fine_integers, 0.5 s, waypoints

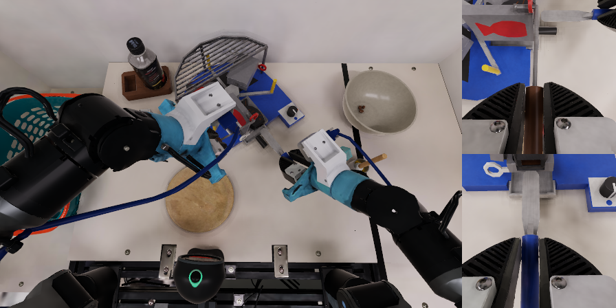R 288 -164 92, 54 38 -75, 58 -81 0, 16. L 299 8 175, 29 -40 -87, -81 -59 0, 15. Camera 145 -25 588, 30 0 -95, 1 -100 0
28812,-16380,9210,-26256,-8418,-9874,1563,29887,755,17456,25266,-12834,6692,1513

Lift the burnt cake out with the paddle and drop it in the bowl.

28812,-16380,9210,-26256,-8418,-9874,0,29273,1655,17450,25272,-12825,6789,0
